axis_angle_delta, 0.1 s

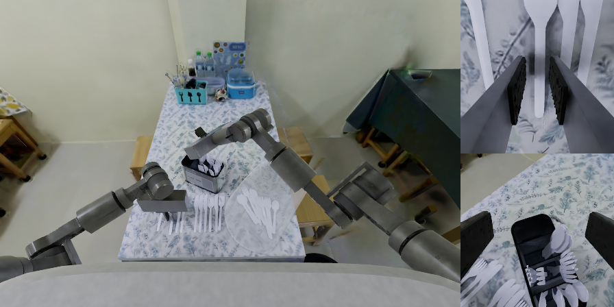R 641 135 250, 50 51 -70, 71 -71 -1, 79. L 450 241 21, -1 1 -100, 2 -100 -1, 19. Base. Head 0 49. Camera 61 2 868, 66 0 -76, 0 -100 0

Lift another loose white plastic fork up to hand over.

right position: 0.0 0.0 0.0; rotation: 0.74 -0.16 -0.65 0.1; gripper: 8.0
left position: 0.2 -0.1 -0.5; rotation: -0.45 -0.26 0.86 0.3; gripper: 1.9
base: 0.0 0.0 0.0
head: 0.0 -0.1
